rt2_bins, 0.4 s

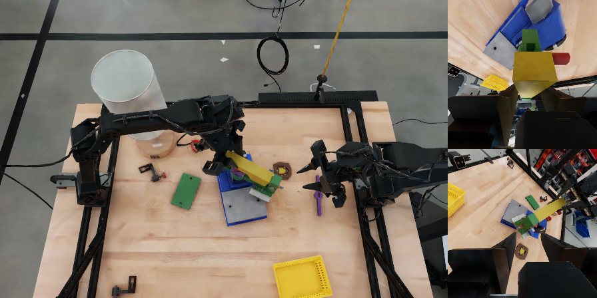R 4 -197 213, 1 75 -66, 77 41 49, 40. L 66 -14 189, -27 -53 -81, 90 -44 -2, 33. Camera -271 15 1049, 40 1 -92, 1 -100 -1

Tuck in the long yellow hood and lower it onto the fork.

0 128 128 128 128 128 128 126 127 128 126 125 130 128 253
